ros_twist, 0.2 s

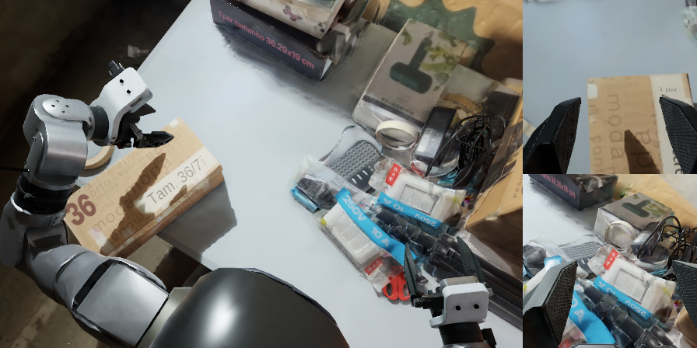R 260 -173 189, 81 52 -25, 58 -79 23, 67. L 226 295 178, 56 -31 -76, -41 -91 7, 58. Camera 95 25 734, 24 14 -96, 50 -87 0

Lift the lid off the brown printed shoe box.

right_twist: {linear: {x: 0.040, y: 0.134, z: -0.006}, angular: {x: -0.30, y: -0.22, z: 0.30}}
right_gripper: {position: 0.061}
left_twist: {linear: {x: -0.004, y: 0.022, z: -0.019}, angular: {x: 0.04, y: 0.24, z: -0.05}}
left_gripper: {position: 0.049}
